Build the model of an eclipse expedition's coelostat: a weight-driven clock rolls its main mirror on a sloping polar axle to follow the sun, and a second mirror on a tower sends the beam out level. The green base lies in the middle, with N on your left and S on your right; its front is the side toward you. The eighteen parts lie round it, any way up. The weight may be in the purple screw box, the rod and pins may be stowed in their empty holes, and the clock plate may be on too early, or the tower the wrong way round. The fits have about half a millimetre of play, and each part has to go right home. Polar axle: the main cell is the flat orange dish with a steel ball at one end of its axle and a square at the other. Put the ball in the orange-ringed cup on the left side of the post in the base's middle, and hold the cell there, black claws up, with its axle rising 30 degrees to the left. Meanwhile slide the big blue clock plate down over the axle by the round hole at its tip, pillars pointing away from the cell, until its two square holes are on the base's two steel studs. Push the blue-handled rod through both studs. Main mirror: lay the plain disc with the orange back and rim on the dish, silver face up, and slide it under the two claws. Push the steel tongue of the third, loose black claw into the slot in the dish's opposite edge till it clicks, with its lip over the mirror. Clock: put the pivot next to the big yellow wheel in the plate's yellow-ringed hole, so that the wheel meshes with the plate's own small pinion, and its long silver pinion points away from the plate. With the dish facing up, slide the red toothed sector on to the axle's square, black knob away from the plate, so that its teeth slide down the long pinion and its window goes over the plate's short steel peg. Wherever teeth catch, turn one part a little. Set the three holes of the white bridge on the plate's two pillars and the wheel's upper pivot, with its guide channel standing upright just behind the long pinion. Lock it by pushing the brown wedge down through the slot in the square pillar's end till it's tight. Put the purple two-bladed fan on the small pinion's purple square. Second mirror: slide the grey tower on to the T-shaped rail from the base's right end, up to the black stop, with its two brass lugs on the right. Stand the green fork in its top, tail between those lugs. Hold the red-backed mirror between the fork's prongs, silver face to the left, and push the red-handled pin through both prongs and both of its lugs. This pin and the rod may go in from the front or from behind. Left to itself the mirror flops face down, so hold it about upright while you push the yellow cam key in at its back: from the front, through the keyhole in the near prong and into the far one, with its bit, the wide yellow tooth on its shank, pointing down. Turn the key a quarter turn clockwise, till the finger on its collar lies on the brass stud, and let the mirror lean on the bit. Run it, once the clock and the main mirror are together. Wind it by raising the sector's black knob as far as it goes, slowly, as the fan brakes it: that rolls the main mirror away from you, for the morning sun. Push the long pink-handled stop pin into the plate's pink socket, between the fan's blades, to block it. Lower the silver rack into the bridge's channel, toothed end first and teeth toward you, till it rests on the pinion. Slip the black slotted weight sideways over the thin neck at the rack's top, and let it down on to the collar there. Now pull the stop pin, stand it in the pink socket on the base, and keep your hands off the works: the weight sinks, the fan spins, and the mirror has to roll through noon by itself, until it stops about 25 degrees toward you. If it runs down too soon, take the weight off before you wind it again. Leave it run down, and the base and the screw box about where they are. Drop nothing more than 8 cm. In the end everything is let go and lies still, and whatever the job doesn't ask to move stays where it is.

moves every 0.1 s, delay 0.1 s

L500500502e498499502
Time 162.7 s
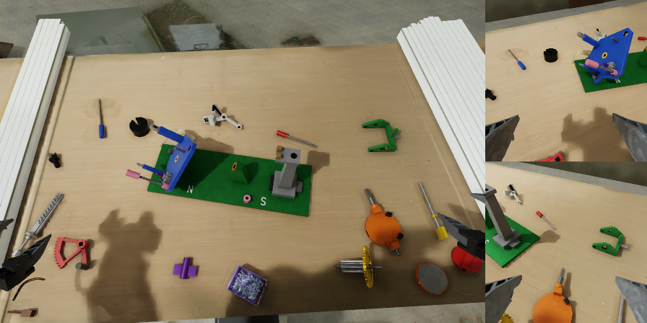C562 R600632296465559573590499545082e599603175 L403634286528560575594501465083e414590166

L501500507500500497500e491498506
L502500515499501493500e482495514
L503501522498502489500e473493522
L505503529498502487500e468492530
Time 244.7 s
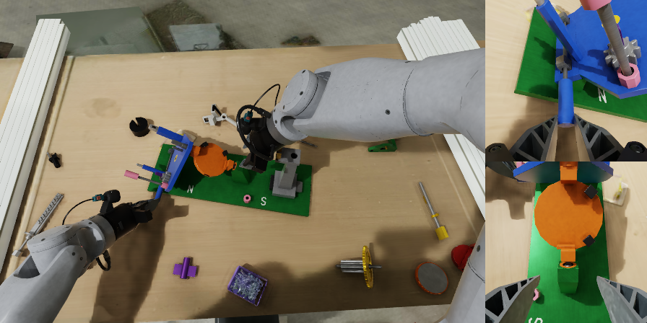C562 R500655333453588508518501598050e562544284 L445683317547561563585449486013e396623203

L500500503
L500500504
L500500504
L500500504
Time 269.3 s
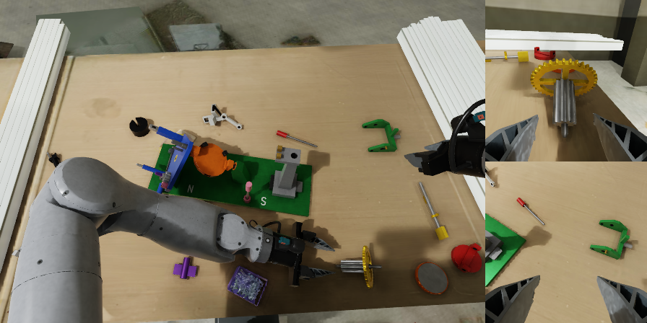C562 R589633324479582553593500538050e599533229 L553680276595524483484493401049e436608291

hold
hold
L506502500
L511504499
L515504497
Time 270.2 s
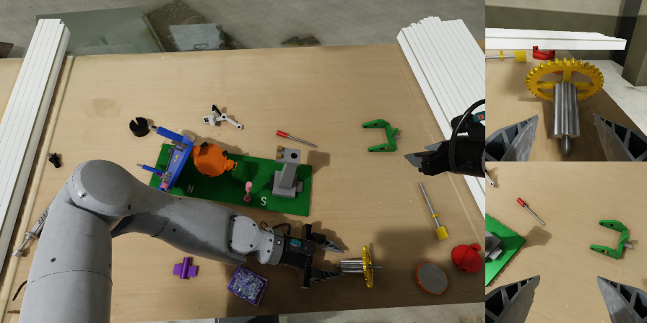C562 R589633324479582553593500538050e599533229 L560682275595525483484493402049e442611291

L512503498
L512503498
L513504498
L510502498
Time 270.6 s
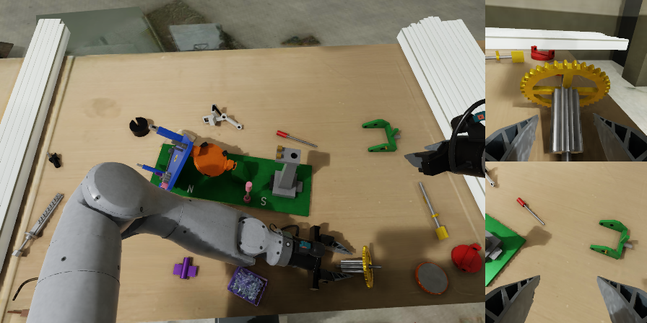C562 R589633324479582553593500538050e599533229 L565683275595525483484493402049e446613291

L510502498
L512503498
L509502498500500500460
L504501499500500500460
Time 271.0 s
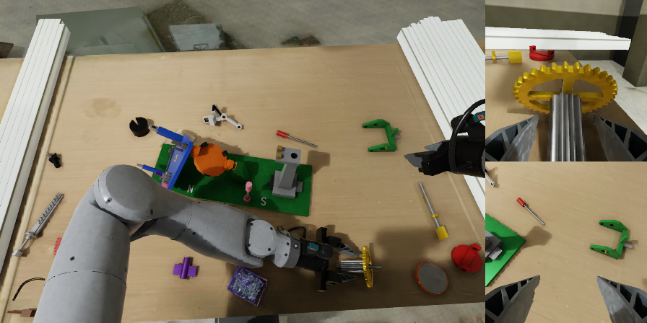C562 R589633324479582553593500538050e599533229 L569684274595525483484493402042e449615291

L501501501500500500464
L500501501500500500472
L500501501500500500472
L500501501500499500472
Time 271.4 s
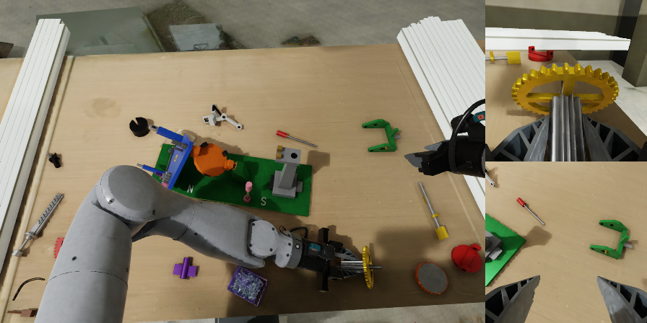C562 R589633324479582553593500538050e599533229 L569684274595524483484493402028e450615291

L500490501
L500478500
L501469501
L501469502
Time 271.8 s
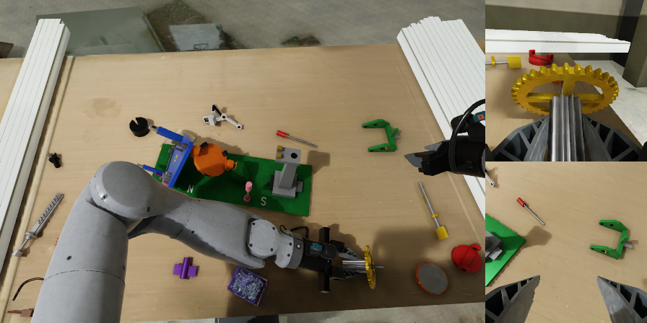C562 R589633324479582553593500538050e599533229 L569679273595525483485492401028e448611292

L487469509506501505490
L474469516511502511490
L469465522514502512490
L470465520515502512490
